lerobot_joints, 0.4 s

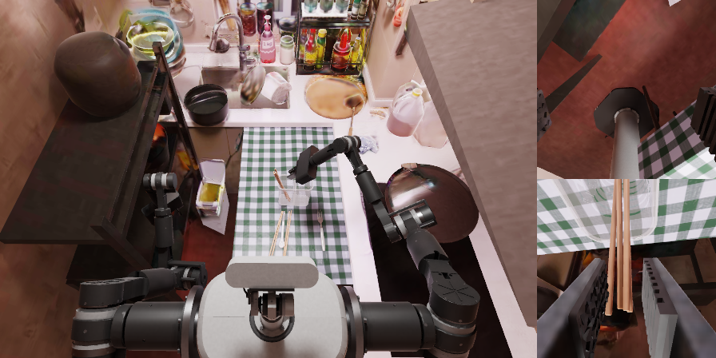R joints -39 81 60 -67 59 87 129, 636 -83 241, 12 57 -81, -98 18 -1, 19. L joints -112 -103 92 -107 15 129 -38, 479 424 147, 1 0 -100, 65 -76 1, 80. Camera -132 1 1359, 56 1 -83, 0 -100 -1
{"right_j1.pos": -38.5, "right_j2.pos": 81.2, "right_j3.pos": 59.5, "right_j4.pos": -66.7, "right_j5.pos": 58.6, "right_j6.pos": 86.7, "right_j7.pos": 129.0, "right_grip.pos": 24, "left_j1.pos": -111.7, "left_j2.pos": -103.3, "left_j3.pos": 92.1, "left_j4.pos": -107.5, "left_j5.pos": 15.0, "left_j6.pos": 129.0, "left_j7.pos": -38.4, "left_grip.pos": 100}

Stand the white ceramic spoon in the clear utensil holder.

{"right_j1.pos": -38.7, "right_j2.pos": 79.9, "right_j3.pos": 59.4, "right_j4.pos": -71.8, "right_j5.pos": 59.2, "right_j6.pos": 89.1, "right_j7.pos": 132.9, "right_grip.pos": 23, "left_j1.pos": -111.7, "left_j2.pos": -103.3, "left_j3.pos": 92.1, "left_j4.pos": -107.5, "left_j5.pos": 15.0, "left_j6.pos": 129.0, "left_j7.pos": -38.4, "left_grip.pos": 100}
